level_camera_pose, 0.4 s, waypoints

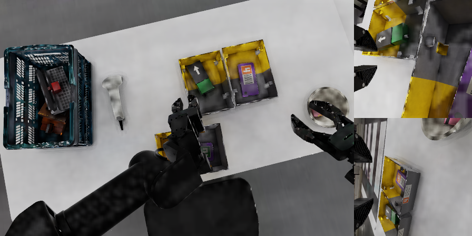R 351 683 99, -46 60 66, -82 1 -58, 58. L 21 737 138, 1 82 58, -93 22 -29, 23. Camera 853, -1 99 12, 100 1 0
R588671275454560566418501442058 L505684284501582558407522471023

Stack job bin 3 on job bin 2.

R588671275455560566418501443058 L506699298502580560405519477023
